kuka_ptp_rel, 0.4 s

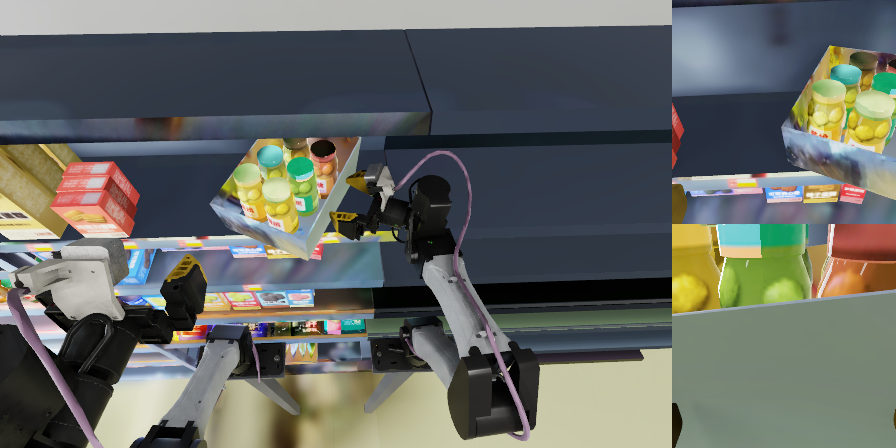R joints 5 51 35 15 -62 -1, 248 -44 59, 40 92 -1, 92 -40 0, 94. L joints -4 37 120 -95 -2 0, 15 213 226, 98 -4 -21, -4 -100 -1, 93. Camera -178 -10 576, 57 -2 -82, -4 -100 0

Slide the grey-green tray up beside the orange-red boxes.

R: PTP_REL {A1 3.64, A2 -0.01, A3 1.03, A4 -1.51, A5 2.90, A6 0.20}
R: GRIP(94.4)
L: GRIP(94.4)
